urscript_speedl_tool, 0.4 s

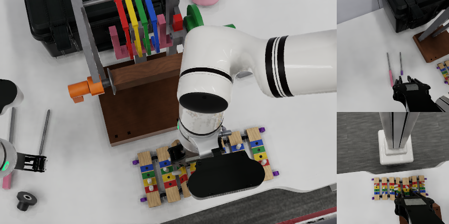R 46 763 186, 2 100 -4, -97 1 -22, 23. L -240 763 180, 2 98 18, 100 0 -10, 28. Camera 822, 0 94 34, 100 0 0

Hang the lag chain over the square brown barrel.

speedl(in_tool([0.004, -0.001, -0.125, 0.00, 0.00, 0.00]), a=5) # right
rq_move(218) # right
speedl(in_tool([0.000, 0.000, 0.000, 0.00, 0.00, 0.00]), a=5) # left
rq_move(136) # left
